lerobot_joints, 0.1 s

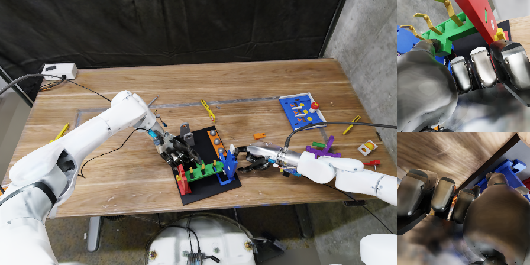R joints -28 -76 -68 -99 -2 25 -11, 432 -145 37, -15 66 -74, -97 -24 -1, 23, tips -17 -149 238, -16 -180 239, 3 -143 142, 23 -147 143, 40 -148 124. L joints -3 33 76 -77 -41 58 -57, 418 -7 102, -73 -68 -7, 1 9 -100, 12, tips -39 155 228, -40 176 229, -19 151 138, 1 153 133, 18 163 120. Camera 34 36 875, 55 -5 -83, -10 -100 0
{"right_j1.pos": -28.3, "right_j2.pos": -76.1, "right_j3.pos": -68.0, "right_j4.pos": -99.5, "right_j5.pos": -1.9, "right_j6.pos": 24.5, "right_j7.pos": -10.6, "right_grip.pos": 24, "right_thumb_x.pos": -16.7, "right_thumb_y.pos": -149.3, "right_thumb_z.pos": 237.7, "right_index_x.pos": -16.5, "right_index_y.pos": -180.4, "right_index_z.pos": 238.9, "right_middle_x.pos": 2.8, "right_middle_y.pos": -143.3, "right_middle_z.pos": 141.7, "right_ring_x.pos": 22.9, "right_ring_y.pos": -146.8, "right_ring_z.pos": 142.9, "right_little_x.pos": 39.9, "right_little_y.pos": -148.3, "right_little_z.pos": 124.4, "left_j1.pos": -3.4, "left_j2.pos": 33.0, "left_j3.pos": 76.0, "left_j4.pos": -76.8, "left_j5.pos": -40.9, "left_j6.pos": 58.4, "left_j7.pos": -56.9, "left_grip.pos": 13, "left_thumb_x.pos": -39.0, "left_thumb_y.pos": 155.4, "left_thumb_z.pos": 228.3, "left_index_x.pos": -40.2, "left_index_y.pos": 176.3, "left_index_z.pos": 228.7, "left_middle_x.pos": -19.3, "left_middle_y.pos": 150.6, "left_middle_z.pos": 138.3, "left_ring_x.pos": 1.2, "left_ring_y.pos": 152.5, "left_ring_z.pos": 133.1, "left_little_x.pos": 17.9, "left_little_y.pos": 163.5, "left_little_z.pos": 120.4}

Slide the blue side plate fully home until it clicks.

{"right_j1.pos": -28.5, "right_j2.pos": -76.6, "right_j3.pos": -68.0, "right_j4.pos": -102.2, "right_j5.pos": -3.1, "right_j6.pos": 20.6, "right_j7.pos": -10.8, "right_grip.pos": 24, "right_thumb_x.pos": -16.7, "right_thumb_y.pos": -149.3, "right_thumb_z.pos": 237.7, "right_index_x.pos": -16.5, "right_index_y.pos": -180.5, "right_index_z.pos": 238.9, "right_middle_x.pos": 2.8, "right_middle_y.pos": -143.4, "right_middle_z.pos": 141.7, "right_ring_x.pos": 22.9, "right_ring_y.pos": -146.8, "right_ring_z.pos": 142.9, "right_little_x.pos": 39.9, "right_little_y.pos": -148.3, "right_little_z.pos": 124.4, "left_j1.pos": -3.4, "left_j2.pos": 33.0, "left_j3.pos": 76.0, "left_j4.pos": -76.8, "left_j5.pos": -41.0, "left_j6.pos": 58.4, "left_j7.pos": -56.9, "left_grip.pos": 0, "left_thumb_x.pos": -39.1, "left_thumb_y.pos": 155.2, "left_thumb_z.pos": 228.5, "left_index_x.pos": -40.4, "left_index_y.pos": 176.8, "left_index_z.pos": 228.9, "left_middle_x.pos": -19.3, "left_middle_y.pos": 150.6, "left_middle_z.pos": 138.4, "left_ring_x.pos": 1.2, "left_ring_y.pos": 152.5, "left_ring_z.pos": 133.1, "left_little_x.pos": 17.9, "left_little_y.pos": 163.5, "left_little_z.pos": 120.4}
